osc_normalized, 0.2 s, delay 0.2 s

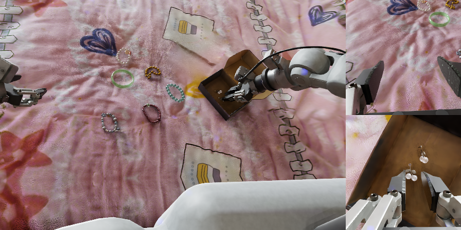R 502 -173 51, 20 39 -90, 88 -47 -1, 24. L 437 399 196, 61 -36 -71, -50 -86 0, 69. Camera 14 207 873, 44 -20 -87, -8 -98 18

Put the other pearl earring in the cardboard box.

[-0.047, -0.102, 0.234, 0.007, -0.004, -0.011, 0.48, 0.000, 0.000, 0.000, 0.000, 0.000, 0.000, -0.39]
